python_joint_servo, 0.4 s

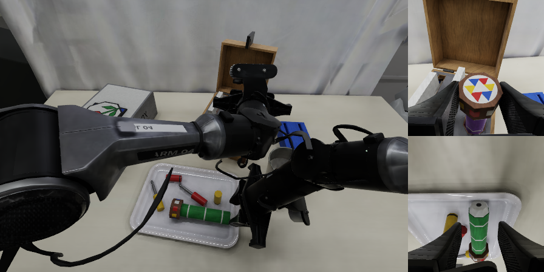R joints 30 90 -34 40 29 94, 197 -97 62, 5 43 -90, -99 14 1, 41. L joints -60 131 -104 83 47 -105, 427 -133 201, 92 -15 -36, -16 -99 2, 44. Camera 20 -22 492, 68 0 -73, 2 -100 1
right.servo_j([0.527, 1.566, -0.599, 0.706, 0.510, 1.647])
right.gripper.move(0.041)
left.servo_j([-1.049, 2.280, -1.806, 1.445, 0.824, -1.828])
left.gripper.move(0.044)

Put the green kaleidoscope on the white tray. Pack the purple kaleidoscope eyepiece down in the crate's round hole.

right.servo_j([0.546, 1.619, -0.594, 0.781, 0.460, 1.577])
right.gripper.move(0.042)
left.servo_j([-1.046, 2.315, -1.795, 1.479, 0.817, -1.873])
left.gripper.move(0.000)
